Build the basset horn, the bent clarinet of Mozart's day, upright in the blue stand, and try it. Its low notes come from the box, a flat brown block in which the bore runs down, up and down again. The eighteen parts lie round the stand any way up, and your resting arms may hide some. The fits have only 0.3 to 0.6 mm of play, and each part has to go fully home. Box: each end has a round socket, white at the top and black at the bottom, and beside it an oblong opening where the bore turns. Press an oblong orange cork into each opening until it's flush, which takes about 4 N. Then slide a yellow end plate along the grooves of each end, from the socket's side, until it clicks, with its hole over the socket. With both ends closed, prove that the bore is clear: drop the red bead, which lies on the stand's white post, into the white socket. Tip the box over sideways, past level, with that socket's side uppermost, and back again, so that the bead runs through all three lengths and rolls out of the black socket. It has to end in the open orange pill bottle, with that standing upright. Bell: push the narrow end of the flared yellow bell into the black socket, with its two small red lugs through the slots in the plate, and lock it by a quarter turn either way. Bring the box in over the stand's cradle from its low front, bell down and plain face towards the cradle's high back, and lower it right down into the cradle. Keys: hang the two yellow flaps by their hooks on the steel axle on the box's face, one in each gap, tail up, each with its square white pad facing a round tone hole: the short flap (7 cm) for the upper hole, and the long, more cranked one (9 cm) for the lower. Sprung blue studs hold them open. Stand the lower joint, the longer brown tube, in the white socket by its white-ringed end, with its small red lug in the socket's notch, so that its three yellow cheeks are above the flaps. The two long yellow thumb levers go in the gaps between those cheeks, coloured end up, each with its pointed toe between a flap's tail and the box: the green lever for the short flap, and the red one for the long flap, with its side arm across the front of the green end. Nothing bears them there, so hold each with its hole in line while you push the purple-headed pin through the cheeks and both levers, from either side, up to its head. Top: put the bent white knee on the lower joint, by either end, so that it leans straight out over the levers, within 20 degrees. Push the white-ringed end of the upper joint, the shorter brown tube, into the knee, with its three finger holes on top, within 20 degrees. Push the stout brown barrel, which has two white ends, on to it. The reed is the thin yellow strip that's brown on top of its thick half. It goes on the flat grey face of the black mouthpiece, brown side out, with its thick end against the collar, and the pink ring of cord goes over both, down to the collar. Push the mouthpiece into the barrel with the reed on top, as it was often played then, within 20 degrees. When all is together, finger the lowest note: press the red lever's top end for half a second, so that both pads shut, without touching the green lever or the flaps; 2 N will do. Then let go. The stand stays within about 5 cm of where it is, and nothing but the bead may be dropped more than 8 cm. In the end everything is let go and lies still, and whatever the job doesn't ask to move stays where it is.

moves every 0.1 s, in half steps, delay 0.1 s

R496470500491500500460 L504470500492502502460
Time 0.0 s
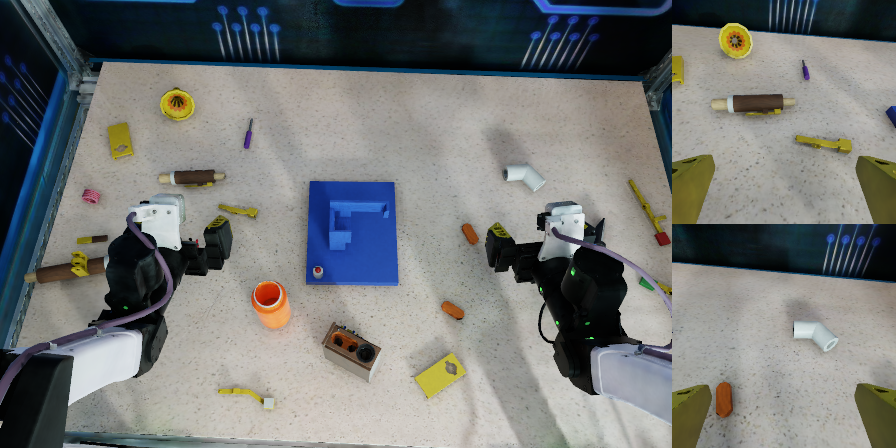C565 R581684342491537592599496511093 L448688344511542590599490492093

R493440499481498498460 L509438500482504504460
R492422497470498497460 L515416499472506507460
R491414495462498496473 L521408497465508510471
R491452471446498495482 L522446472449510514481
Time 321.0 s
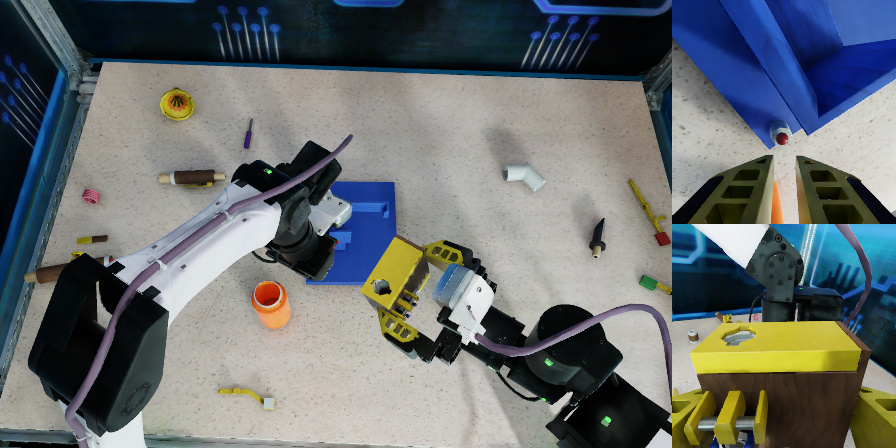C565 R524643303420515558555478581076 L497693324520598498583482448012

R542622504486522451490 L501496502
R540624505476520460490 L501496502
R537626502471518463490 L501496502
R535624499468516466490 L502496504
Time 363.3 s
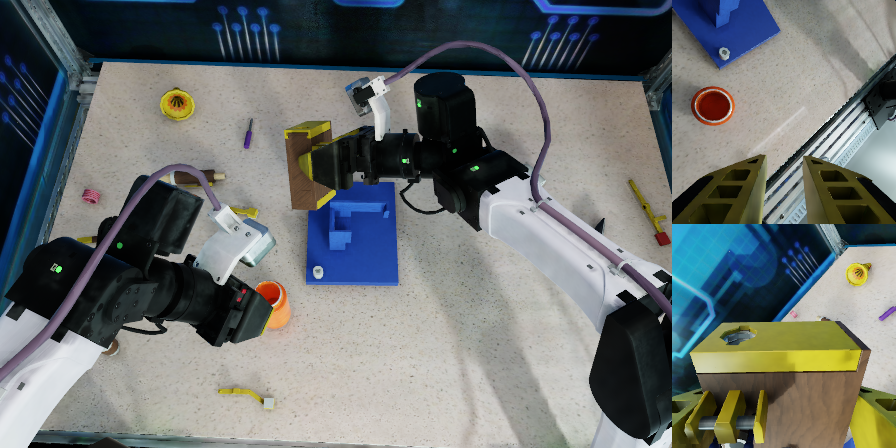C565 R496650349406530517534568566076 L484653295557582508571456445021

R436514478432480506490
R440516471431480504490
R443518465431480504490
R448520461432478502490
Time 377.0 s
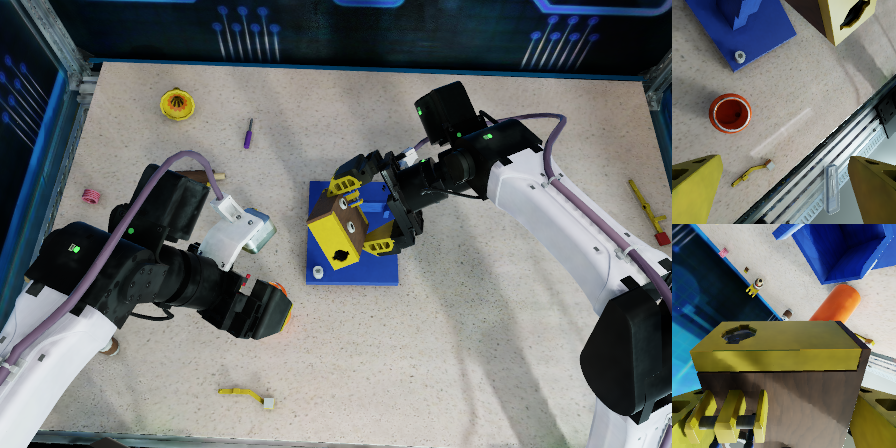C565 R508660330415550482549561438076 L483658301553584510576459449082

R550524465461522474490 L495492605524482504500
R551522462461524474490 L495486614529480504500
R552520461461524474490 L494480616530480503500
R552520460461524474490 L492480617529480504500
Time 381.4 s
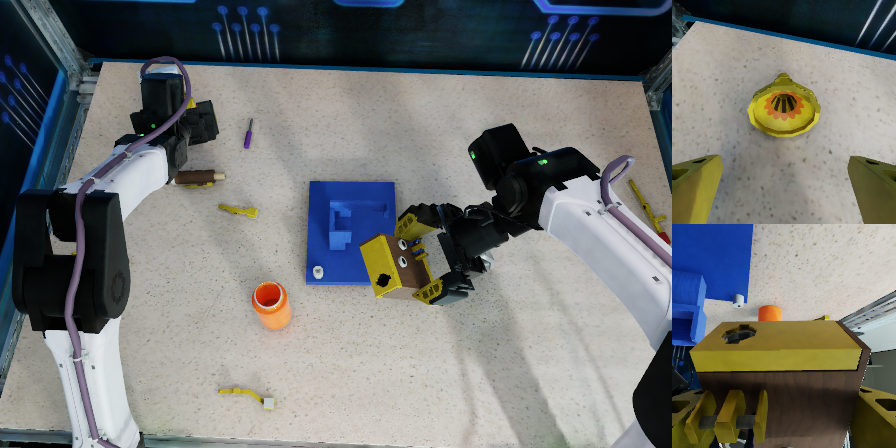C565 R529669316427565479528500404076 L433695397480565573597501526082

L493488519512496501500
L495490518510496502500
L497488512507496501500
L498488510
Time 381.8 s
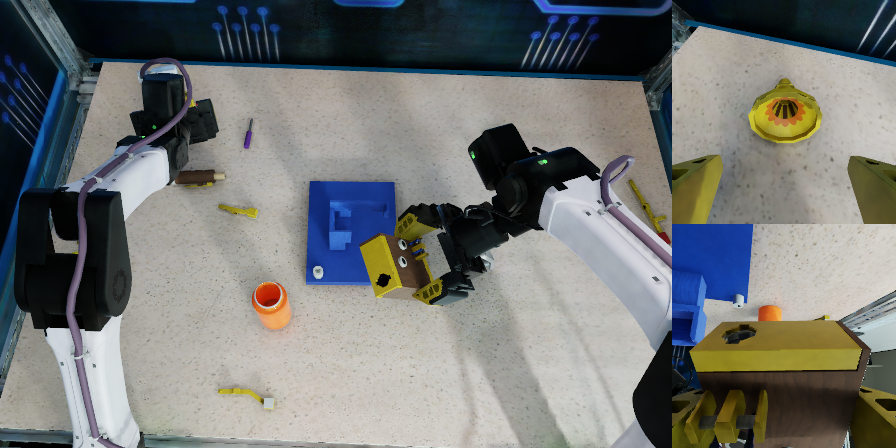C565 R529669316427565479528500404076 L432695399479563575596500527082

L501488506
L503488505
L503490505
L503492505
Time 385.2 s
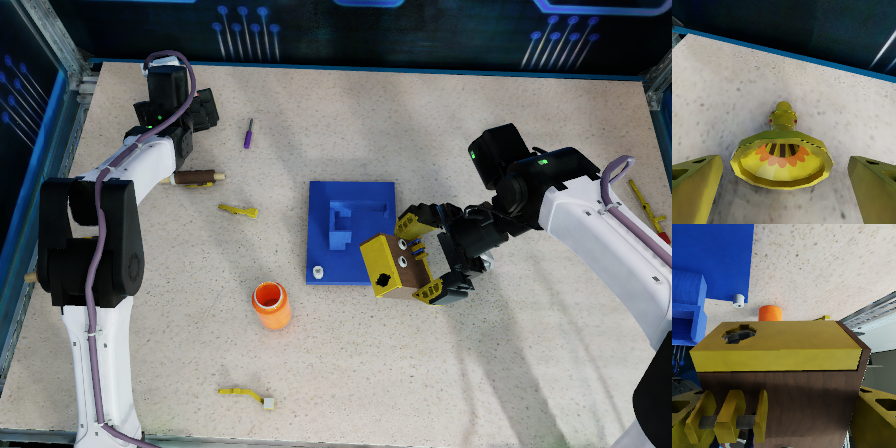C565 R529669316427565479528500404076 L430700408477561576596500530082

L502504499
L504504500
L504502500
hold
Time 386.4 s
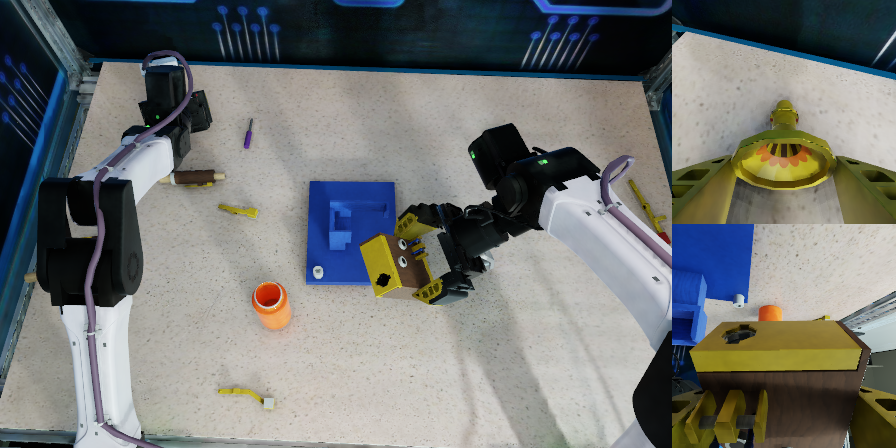C565 R529669316427565479528500404076 L430701408478562576596500528061

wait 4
L499466498
L499434498499500498490
L535410490496506491490
L573386481497514484490
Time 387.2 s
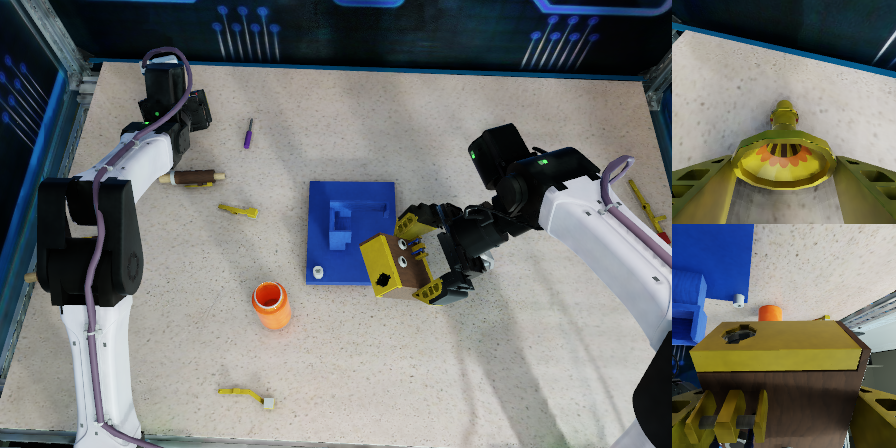C565 R529669316427565479528500404076 L430700408478564574596501528061

L602370468497518475490
L591374476504516476490
L601366474507518472490
L588380466502516472490
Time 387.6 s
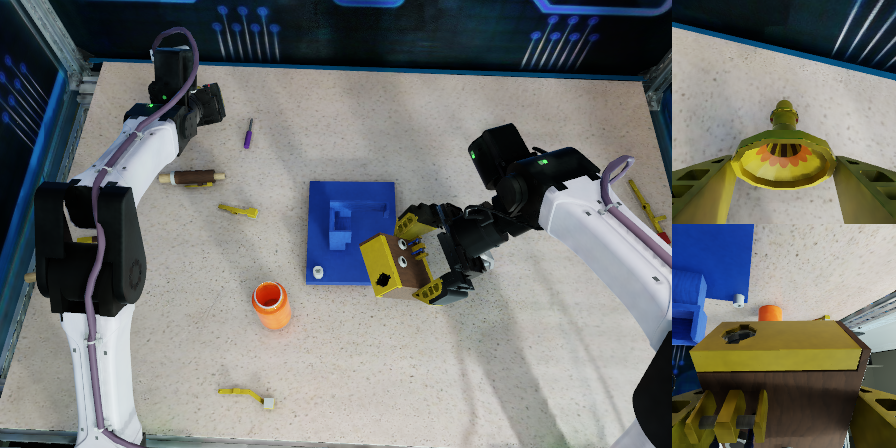C565 R529669316427565479528500404076 L441692405487570571597495523061

L587390456498516472490
L585392455500516471490
L588390451499516470490
L589388446499516470490
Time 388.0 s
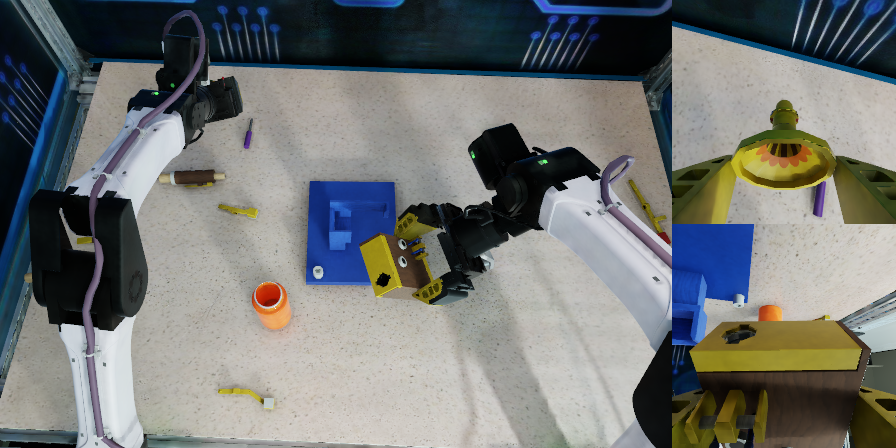C565 R529669316427565479528500404076 L451684399497574568598487518061

L585390446497514470490
L581392439497514470490
L582392434497514470490
L578396431495514471490
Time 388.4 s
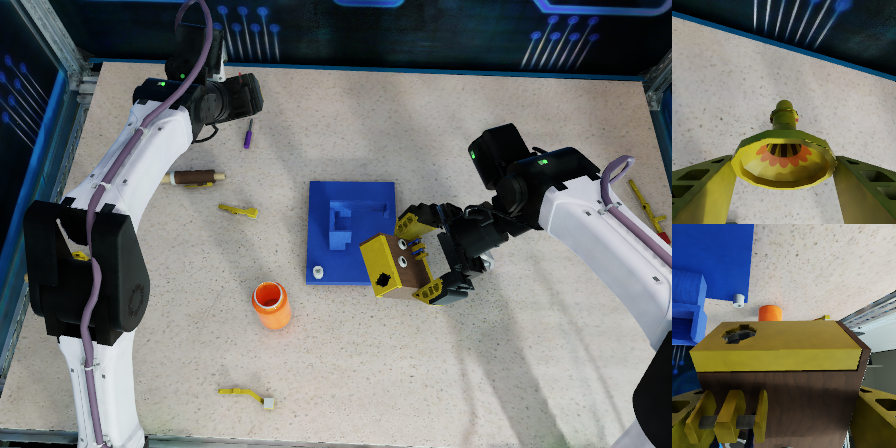C565 R529669316427565479528500404076 L463677393509577563596477513061

L577398425493514472490
L575402422493514472490
L572404419493514472490
L569404413491512473490
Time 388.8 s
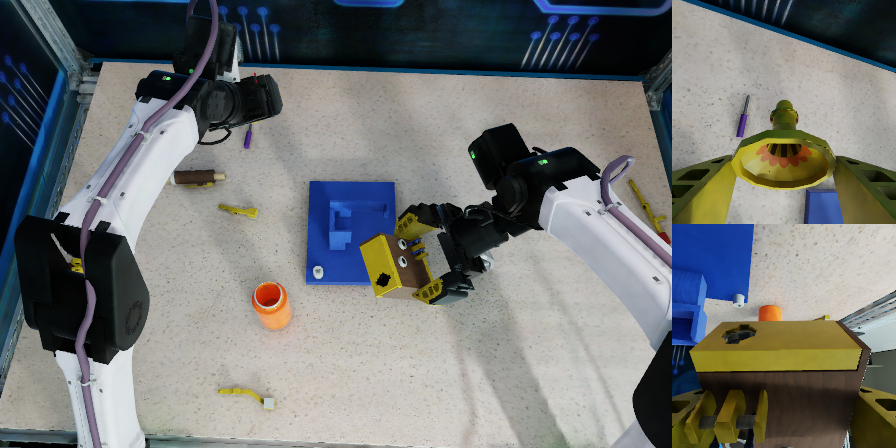C565 R529669316427565479528500404076 L473670384520580557595469510061

L568408410491512471490
L564414407489512472490
L562418403487512473490
L558422399485512474490
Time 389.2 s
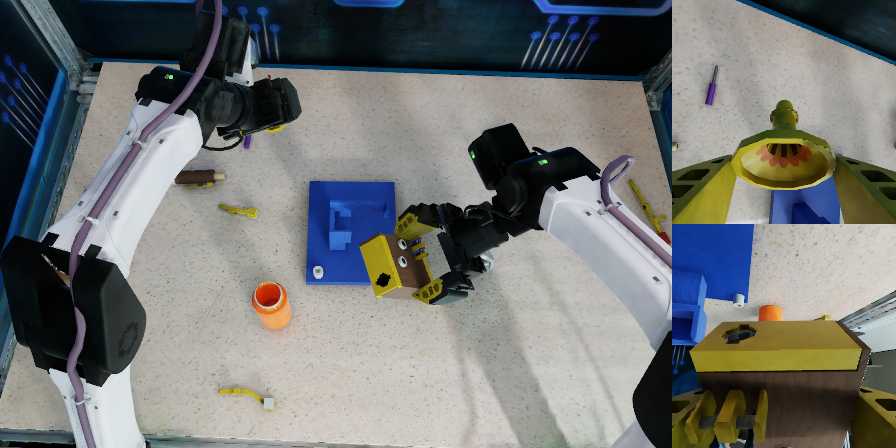C565 R529669316427565479528500404076 L482662375530581551592461508061

L556428395483512475490
L553430393483514473490
L551434389481512474490
L547438386481512474490
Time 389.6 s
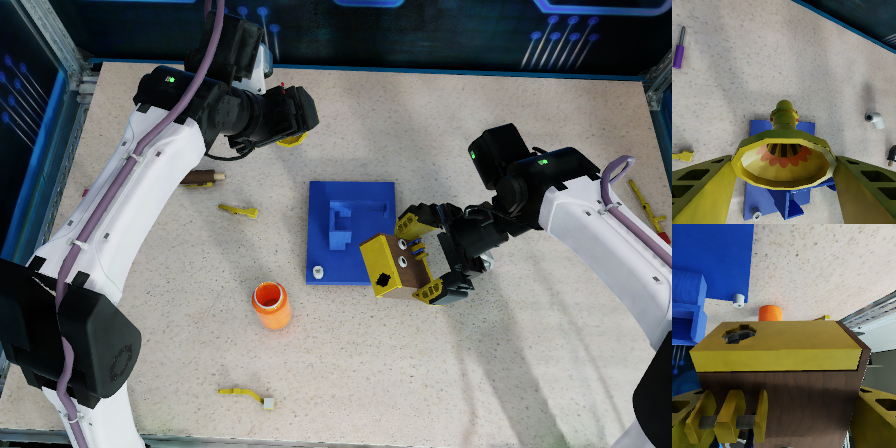C565 R529669316427565479528500404076 L489656364539581543588454508061

L545446381477512476490
L542452375475512476490
L539458377474512477490
L535460374472512478490
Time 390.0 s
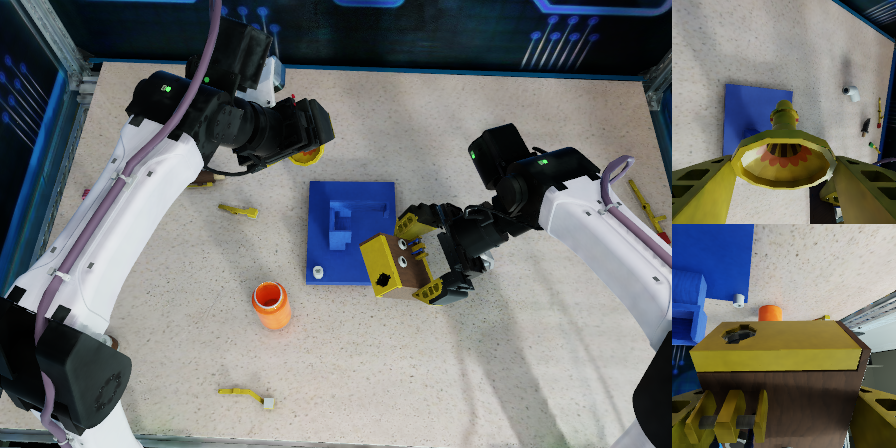C565 R529669316427565479528500404076 L496650351548581534584447508061

L531460372472512478490
L529462371472512478490
L525462368470512479490
L523462369470512479490
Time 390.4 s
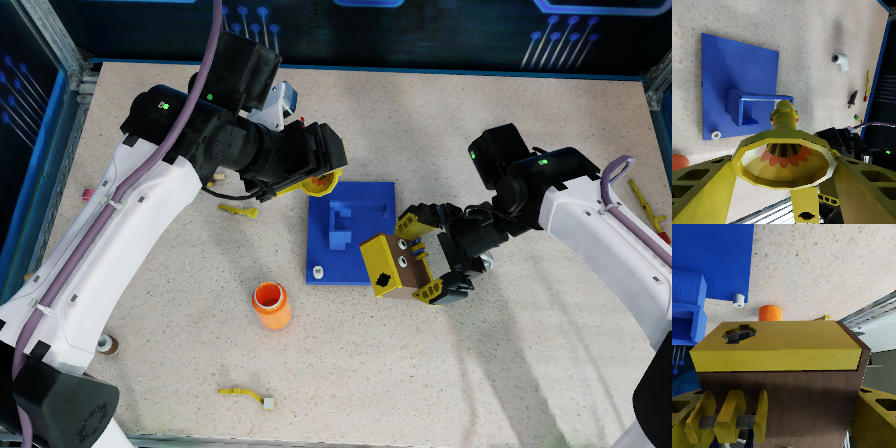C565 R529669316427565479528500404076 L501646337554581523581442511061

L522464370470512479490
L518466367468510480490
L515466366466510481490
L511466370467510483490
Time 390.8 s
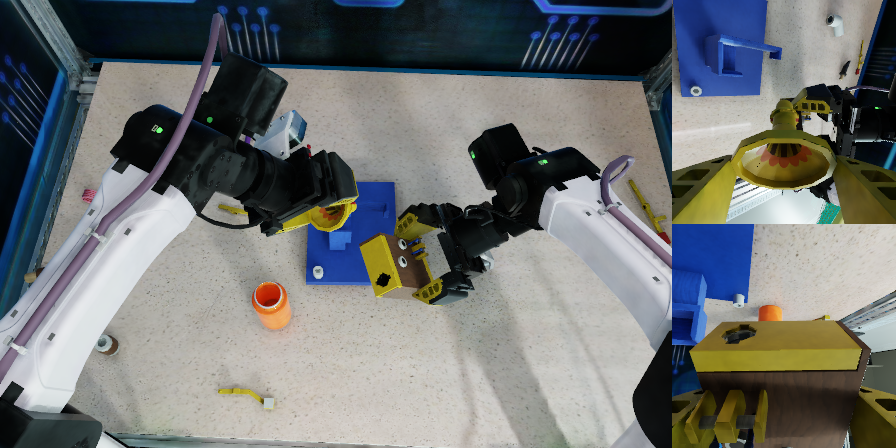C565 R529669316427565479528500404076 L504643323560579511578439515061

L507472399473508486490
L505480409476508487490
L505488413477508489490
L507490412477508489490
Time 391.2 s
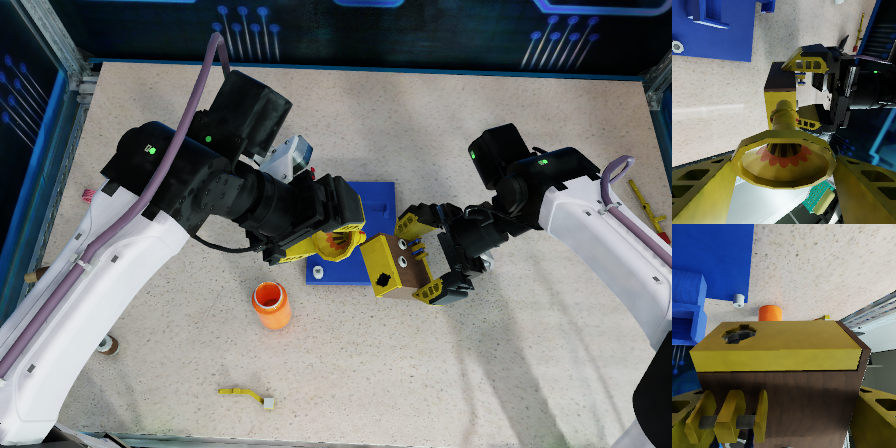C565 R529669316427565479528500404076 L506640313563577502576437519061

L507484417479508488490
L501482433483506488490
L502488448487504491490
L503496456489504492490
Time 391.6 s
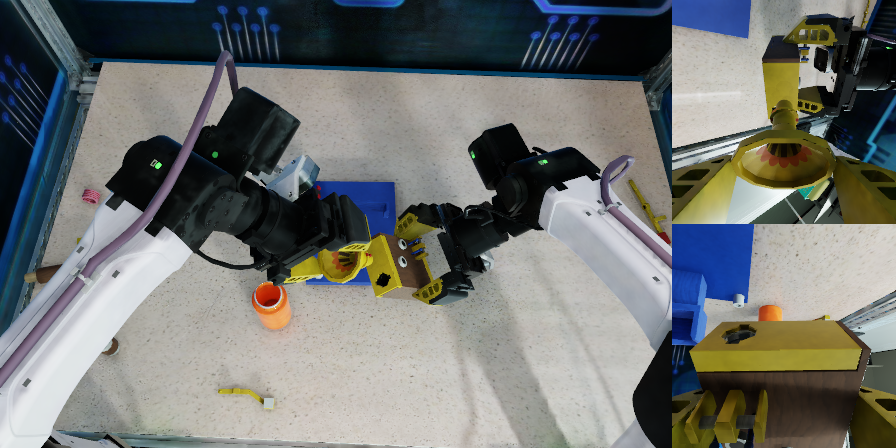C565 R529669316427565479528500404076 L508641307565576496575437521061

L506500462492504493490
L508500465494504492490
L511496472497504490490
L513496476497504490490
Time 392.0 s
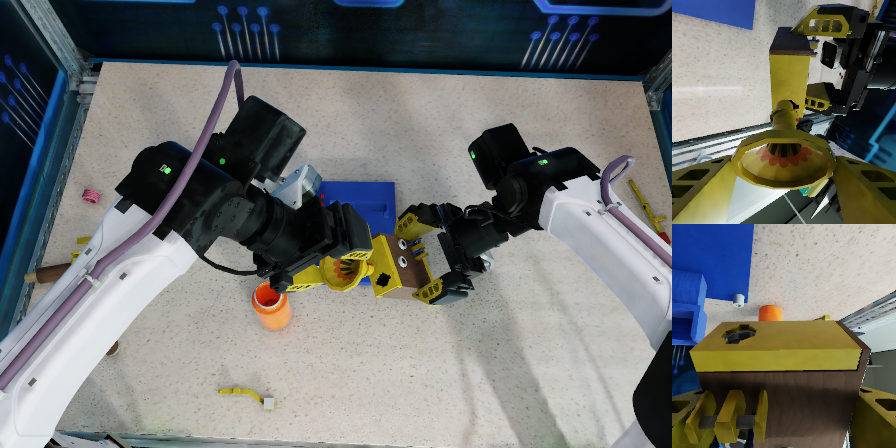C565 R529669316427565479528500404076 L509643306564577494576439523061

L511494477499504489490
L507492477497502490490
L504492476497502490490
L501488475497504490490
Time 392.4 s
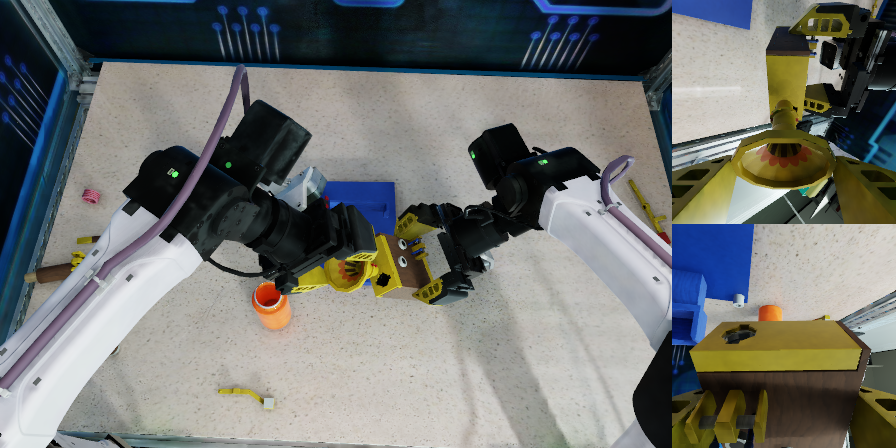C565 R529669316427565479528500404076 L510644306564576494575438523061

L501486475498504492490
L500486473498504492490
L501484475498504492490
L502486481498502492490
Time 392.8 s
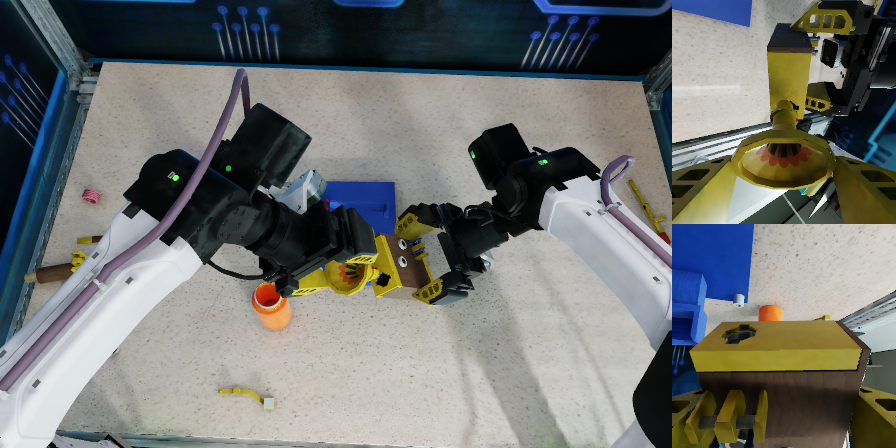C565 R529669316427565479528500404076 L510644304565576493575438523061

L502488490
hold
hold
L501504502
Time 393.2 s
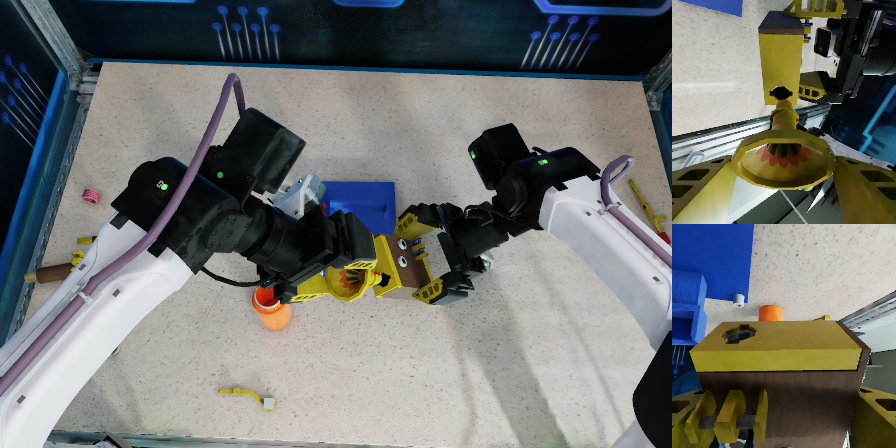C565 R529668316427565479528500404076 L510642302568573492573435523061

L499504503
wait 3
L503506501
L505510502
L507514501
L508514503
L508514503503500501490
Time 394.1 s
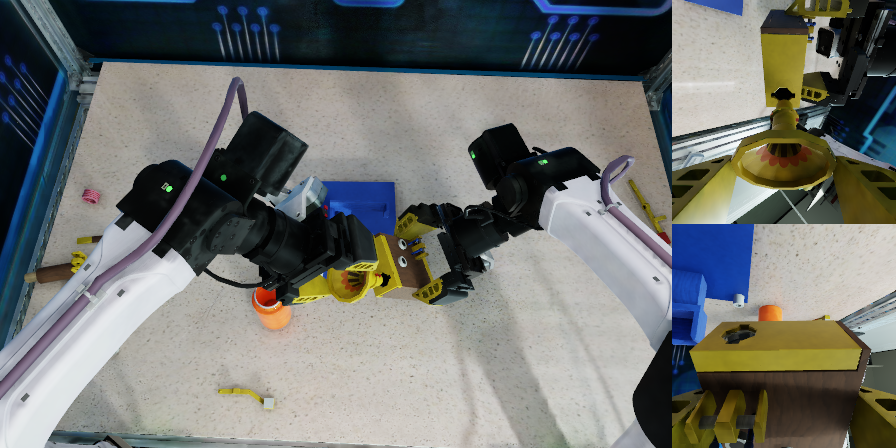C565 R529668316427565479528500404076 L511644302567573492573436523061

L509514505
L509512505
L507508505
L505506506
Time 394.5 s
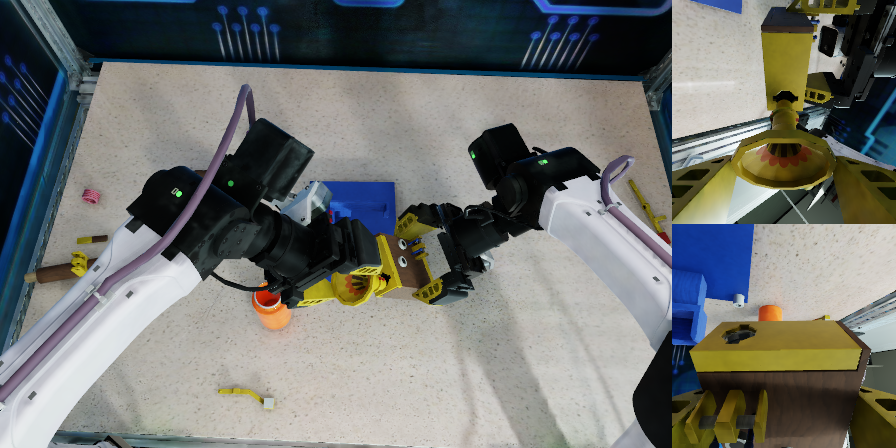C565 R529668316427565479528500404076 L512645302568573491573435523061

L503506507
L503510507
L506512508
L505514506
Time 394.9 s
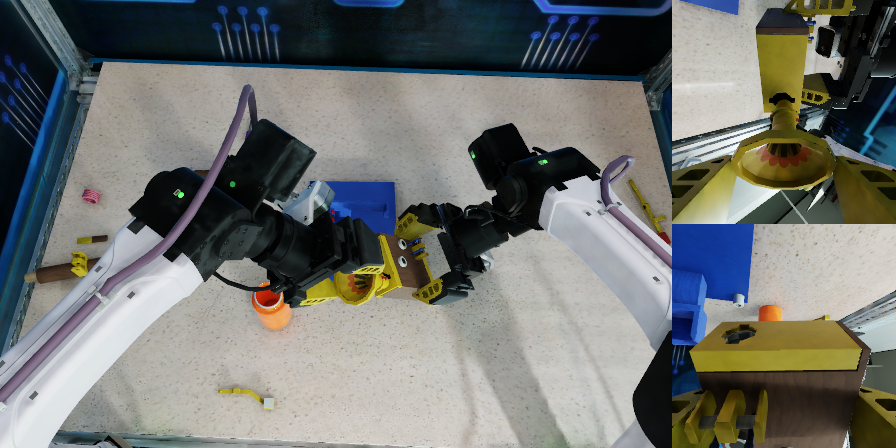C565 R529668316427565479528500404076 L513645302568573492572435523061

L503512507
L501512506
L501510506
L501510506
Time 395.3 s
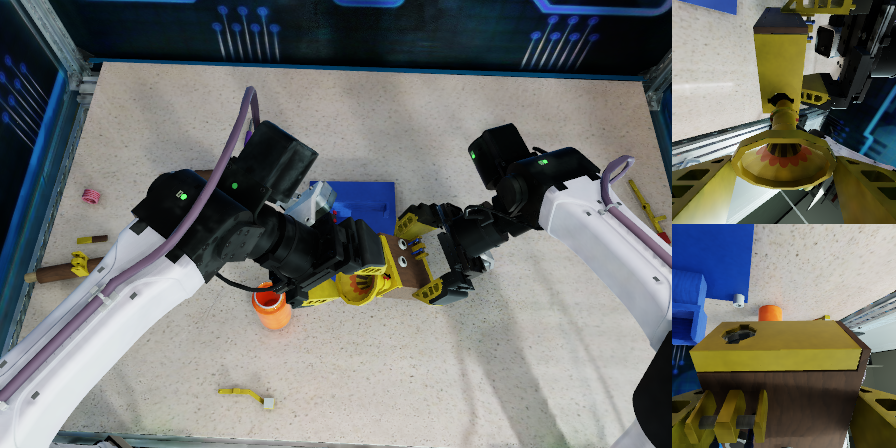C565 R529668316427565479528501404076 L513646302569572492572434522061

L501510506
L501510506
L501510506
L499510507
L498510505
L498508505
L498508505
L500508504
L500506504
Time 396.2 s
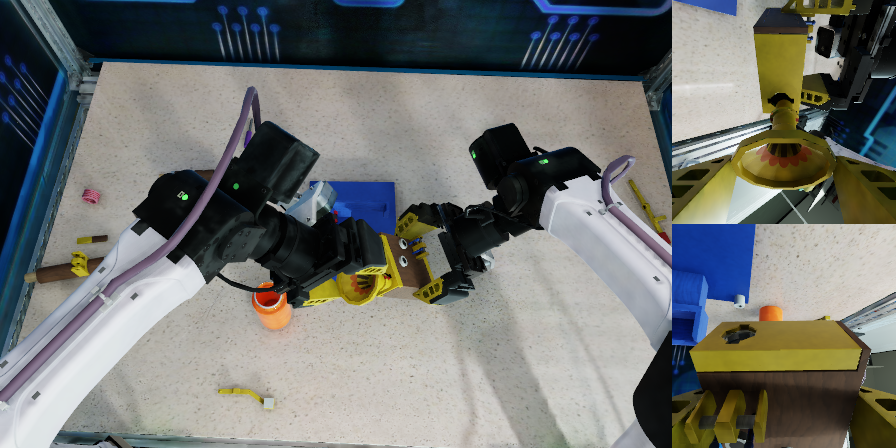C565 R530669316427565479528501404076 L514646302568573492572434522061

L499506503
L499504503
R497498499 L498504501
L498504501
L498504501
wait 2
L496498500
L492496502
L490492503
L486490502501500502490
L488490499
L488490499
L488490499
L488490499
L488490499
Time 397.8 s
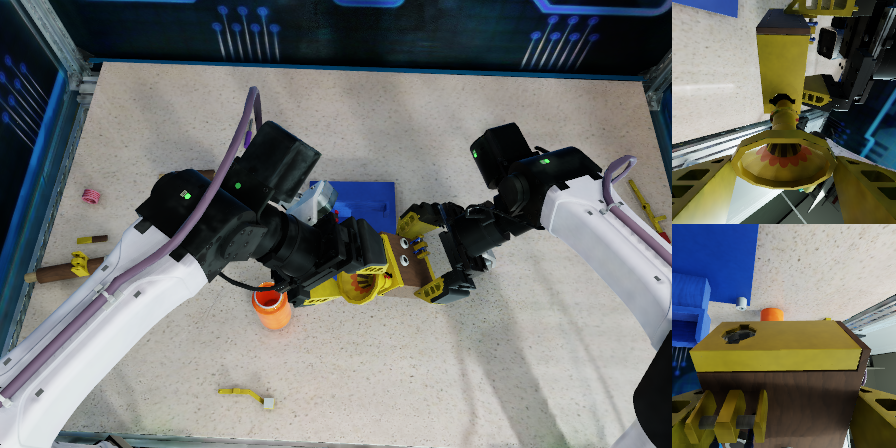C565 R530669317427566480528501404076 L513646303568573492573435522061

L491490500
L496490500
L500490500
R503504501 L502492499
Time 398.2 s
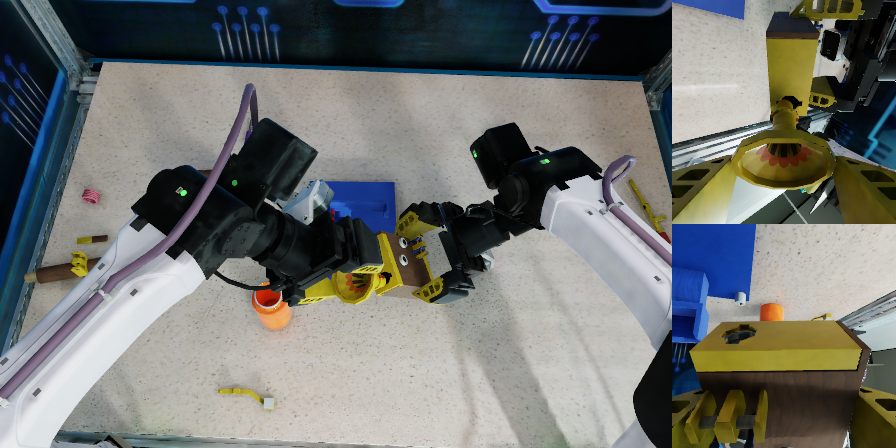C565 R529668316426564479528501404076 L512646303566574492574436522061

R503504501 L500494500
R503504501 L501496502
R503504501 L501496502
R503504501 L500496500
R503504501 L500496500
R503504501 L500496500
R503504501 L502496499
R503504501 L505496496
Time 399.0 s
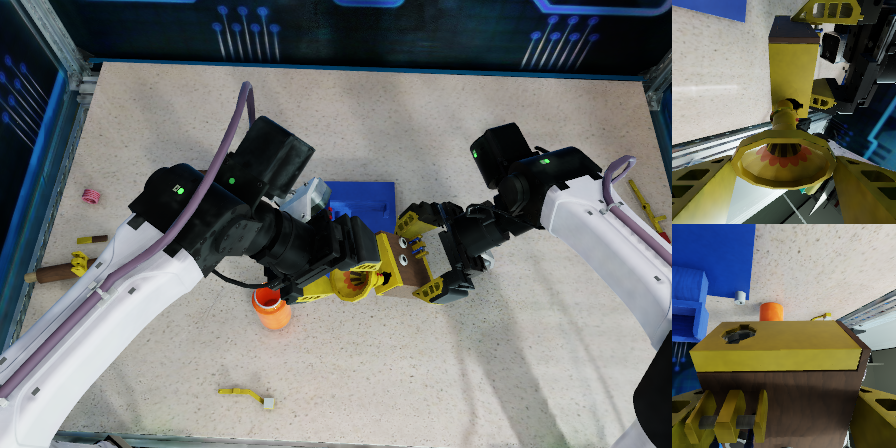C565 R529668316426564479528501404076 L511646304566574493574436522061

R503504501 L505496496
R503504501 L505496496
R503504501 L505496496
R503504501 L505496496
R503504501 L504496498
L502496499
L502496499
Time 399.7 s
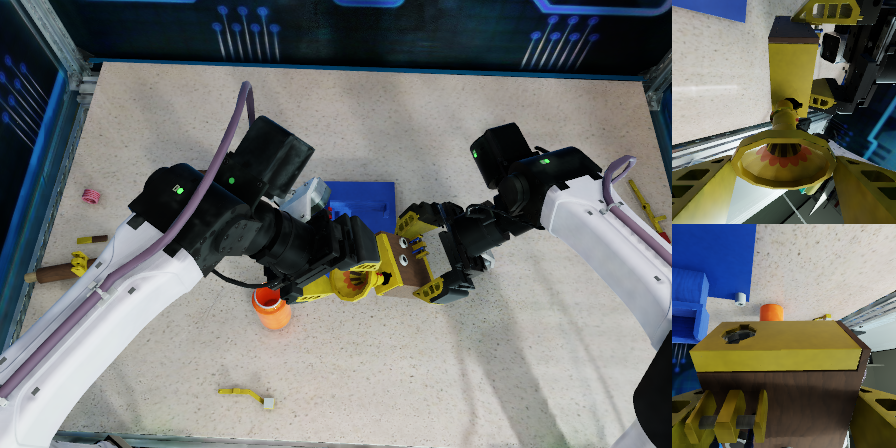C565 R530668316426564479528501404076 L511646304566574493574436523061

L502496499
L502496499
L502496499
L505494497
L506492495
L506492495
L505492496
L504492498
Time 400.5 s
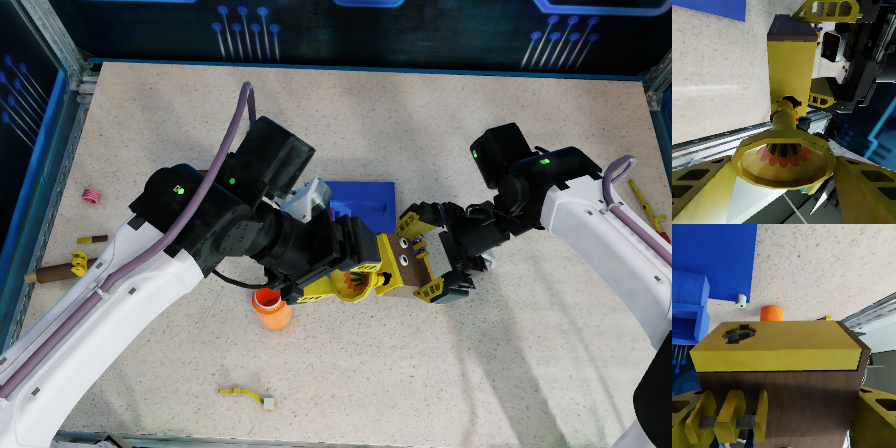C565 R530668317427565479528501404076 L512646303566574493574436522061

L504492498
L504492498
L504492498
L504494498
L503496496
hold
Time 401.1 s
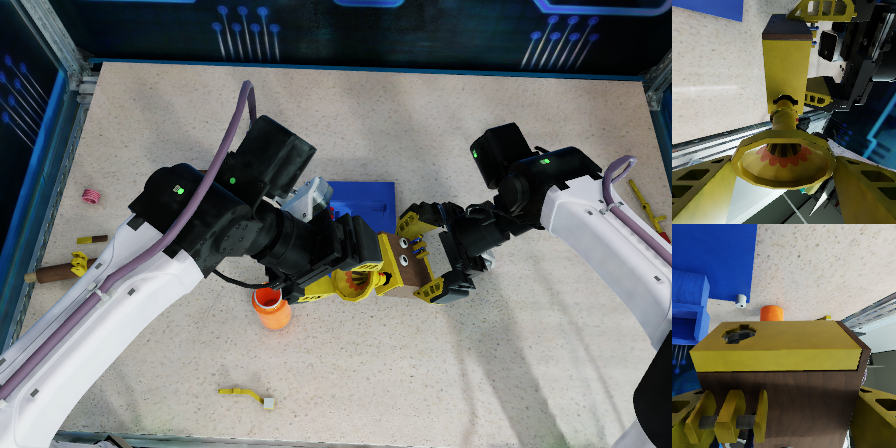C565 R530668317427565479528501404076 L512645303567574493574436522061

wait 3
L501502502502502499490
L504506503
L506506504
L506508504
L509512505
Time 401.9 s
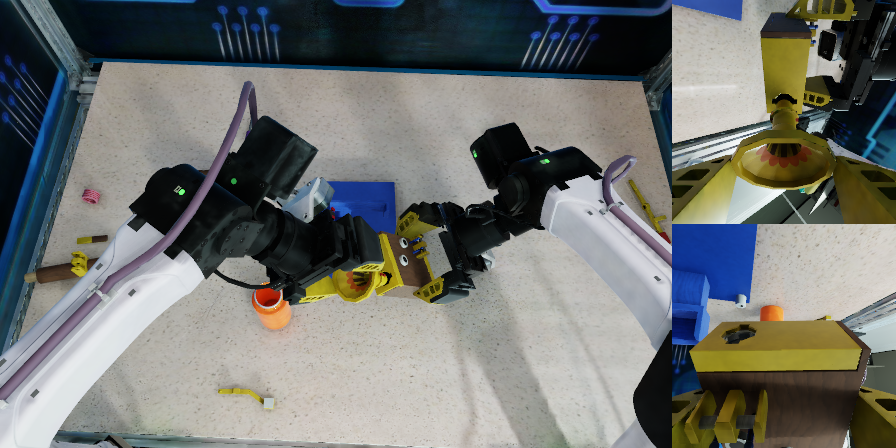C565 R530668317427565479528501404076 L512645303567574493573436522061

L509516505
L507516505
L504516505
L502518504
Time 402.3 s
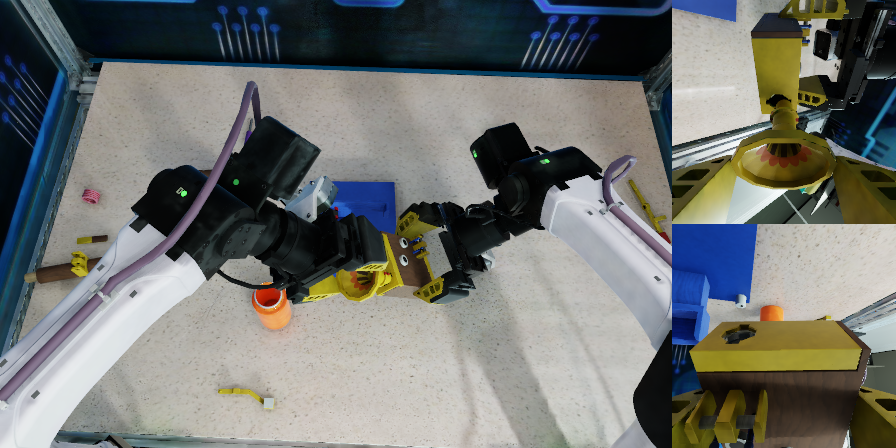C565 R530668317427565479528501404076 L513645303568573494573435521061

L502518504
L502518504
L501520502
L501520502
L500518500
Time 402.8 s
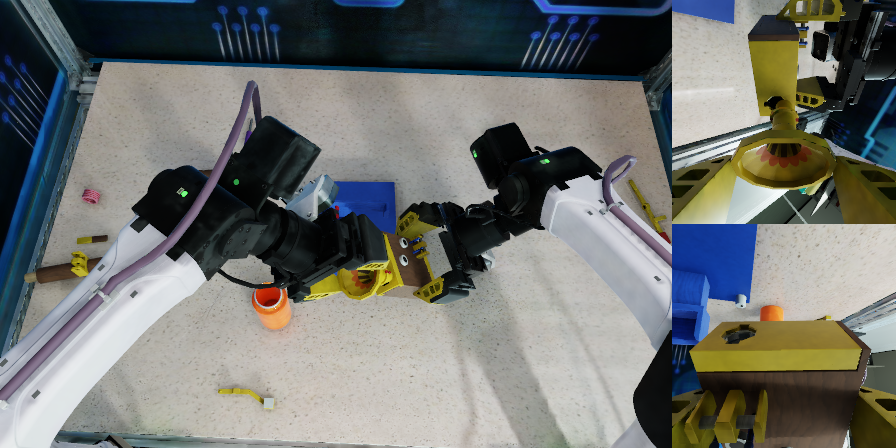C565 R530668317427565479528501404076 L514645304568573494572434520061

L500512500
L500510500
L500510500
L500508500
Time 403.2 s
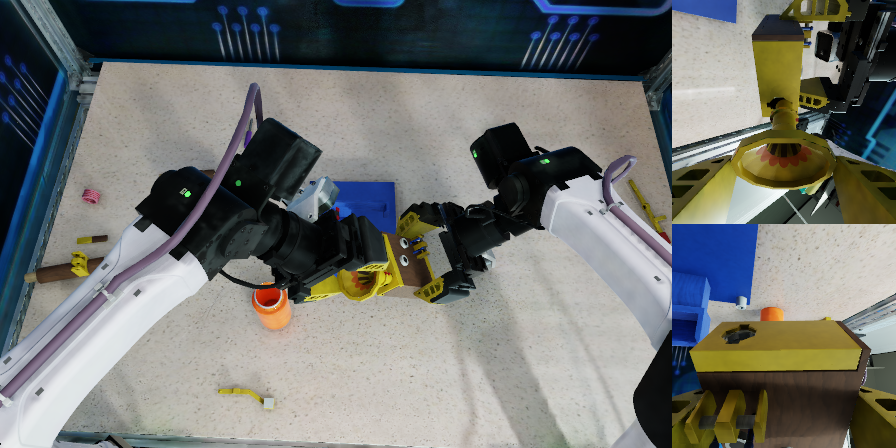C565 R530669317427566480528501404076 L514646304568573494573435521061

R497496499 L500506500
R497496499 L500506500
R497496499 L499504498
R497494499 L499504498
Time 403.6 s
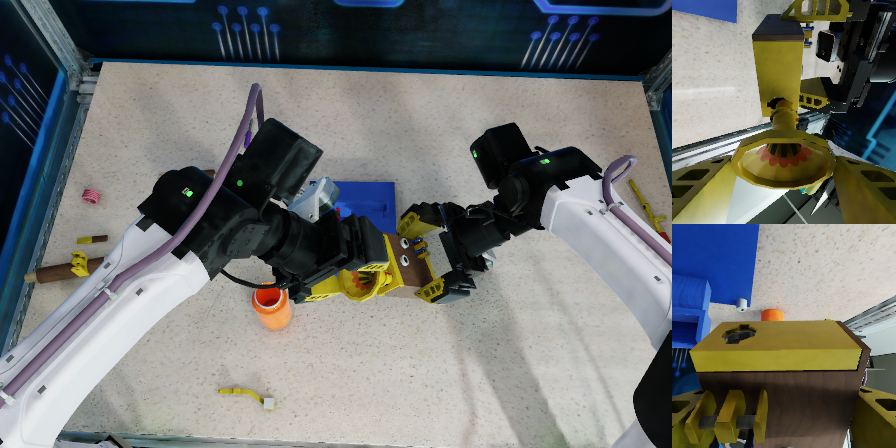C565 R530669317428566480528501404076 L514646304568573493573435521061

R497494499 L499504498
R497496499 L499504498
R497496499 L499504498
R497496499 L499504498
R497496499 L497504499
R497496499 L499504498
R497496499 L499504498
R497496499 L496500500
R497496499 L489496501
R497496499 L487494500
R497496499 L483492497
R497496499 L483492497
R497496499 L485492496
R497496499 L487490495
R496496500 L488490497
R496496500 L488490497
R496496500 L488490497
R497496499 L488492497
R498498501 L490490498
R502504504 L495490498
R508508507503502492490 L493490499
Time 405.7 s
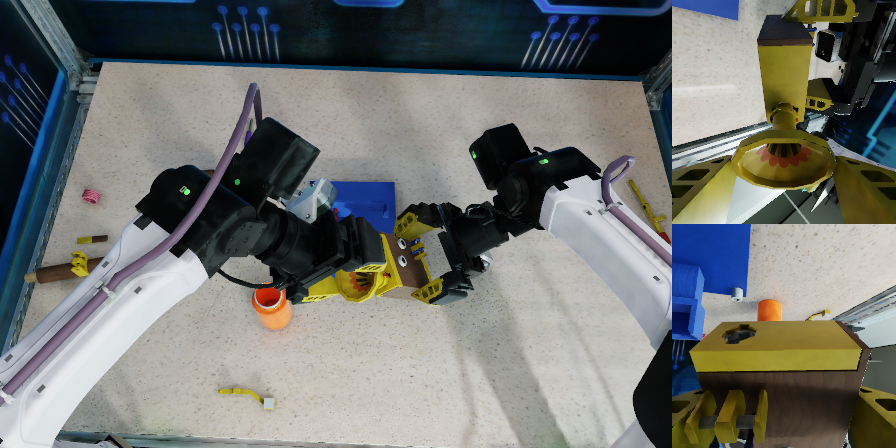C565 R529667316425562478529500404076 L513646303568573492573435521061

R508510507503502492490 L493492499
R508510507503502492490 L493492499
R508510507505502491490 L496492500
R508510507505502491490 L496494502
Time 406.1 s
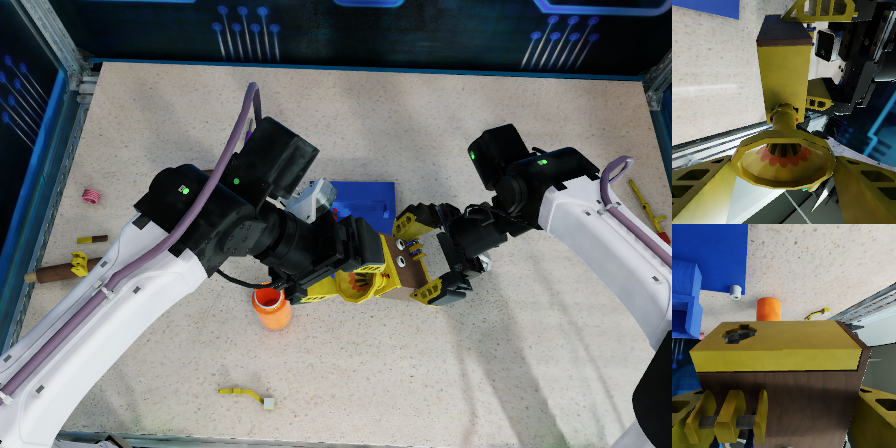C565 R528667315425562477529500404076 L513646303567574492573435521061

R508510507505502491490 L496494502
R508510507505500491490 L498494501
R508508507504500494490 L499494503
R505506506 L501494502
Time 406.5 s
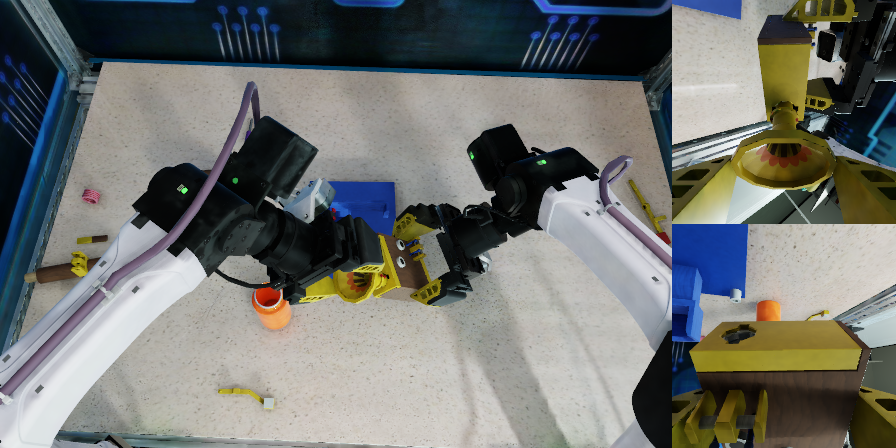C565 R529668316426563478528499404076 L512646303567574492574436521061

R504504505 L500494500
R504504503 L500494500
L503494501
L505492502
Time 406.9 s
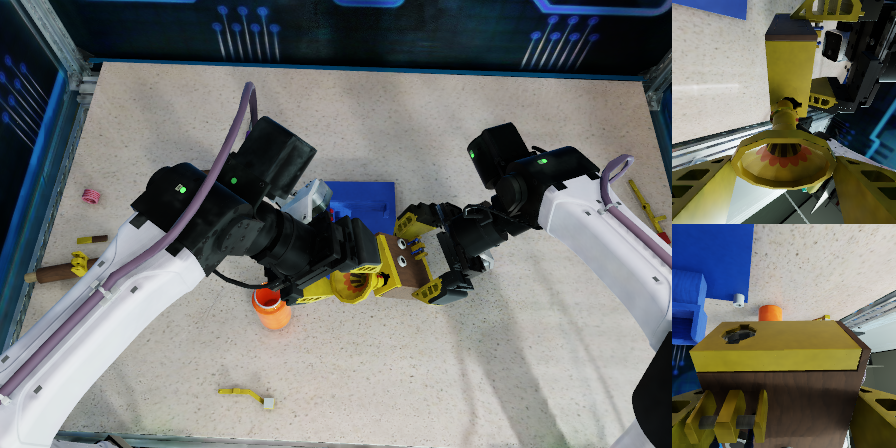C565 R529668316427565479528500404076 L511647303565575492575437522061

L509490505504500494490
L509490505504500494490
R498502496 L510492506504500494490
R498502496 L510494506505500496490
